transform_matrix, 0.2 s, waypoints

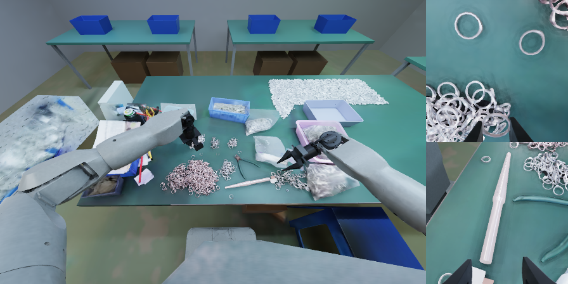R 409 -261 118, -28 78 -56, 94 33 0, 36. L 577 179 51, 0 -1 -100, -57 82 0, 19. Base. Camera 160 59 671, 57 0 -82, -1 -100 0
right matrix: -0.186 0.942 -0.278 0.409 0.525 0.334 0.783 -0.261 0.831 0.000 -0.557 0.118; gripper: 0.036
left matrix: -0.820 -0.572 -0.003 0.577 -0.572 0.820 -0.007 0.179 0.006 -0.005 -1.000 0.051; gripper: 0.019
base: 0.000 0.000 0.000

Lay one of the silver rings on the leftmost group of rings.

right matrix: -0.187 0.942 -0.278 0.409 0.525 0.335 0.782 -0.261 0.830 0.000 -0.557 0.118
left matrix: -0.836 -0.549 -0.015 0.586 -0.549 0.836 0.002 0.179 0.011 0.010 -1.000 0.045; gripper: 0.012
